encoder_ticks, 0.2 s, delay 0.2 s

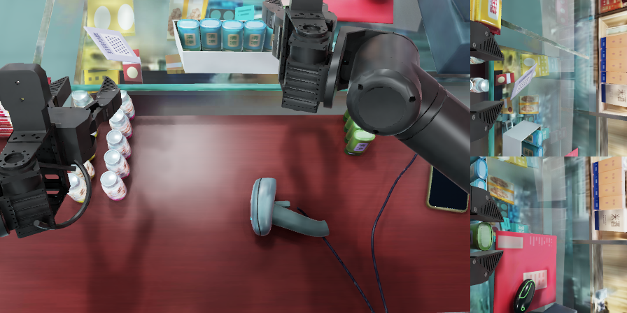R joints -66 -35 58 -100 -102 31 -71, 649 -110 261, 82 -2 -58, -3 -100 -1, 39. L joints 95 106 85 -136 107 8 63, 518 209 230, 82 0 -57, 0 -100 0, 56. Camera 149 2 868, 37 -3 -93, -1 -100 2
1302,1653,2711,912,886,2400,1238,39,3128,3252,3019,505,3271,2141,2765,56

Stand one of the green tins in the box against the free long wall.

1294,1665,2715,931,894,2401,1247,29,3128,3252,3019,505,3271,2141,2765,56
